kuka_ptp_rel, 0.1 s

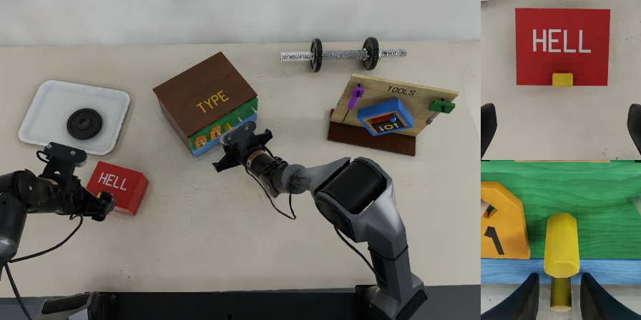R joints 40 125 -55 9 -34 -2, 406 7 29, 70 46 -55, 55 -84 -1, 31. L joints 8 66 -40 -9 55 30, 219 303 156, 25 -8 -97, -30 -95 0, 104. Camera -1 -4 865, 38 -2 -92, -3 -100 1

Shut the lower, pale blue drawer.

R: PTP_REL {A1 0.34, A2 -2.10, A3 2.62, A4 0.46, A5 -0.30, A6 -0.21}
R: GRIP(34.7)
L: GRIP(104.6)
